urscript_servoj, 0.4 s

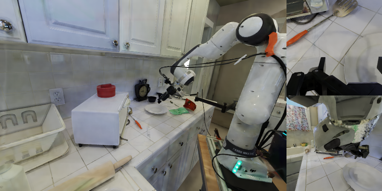R joints -24 -3 -12 -143 74 142 75, 483 -239 123, 66 26 -70, 21 -96 -16, 88. Camera 326 628 448, 30 -90 -30, -94 -33 6
servoj([-0.4275, -0.0527, -0.2086, -2.4884, 1.2911, 2.4775, 1.3074])
rq_move(0)

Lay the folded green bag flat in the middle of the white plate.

servoj([-0.4928, -0.1021, -0.2455, -2.4823, 0.8722, 2.4268, 1.4508])
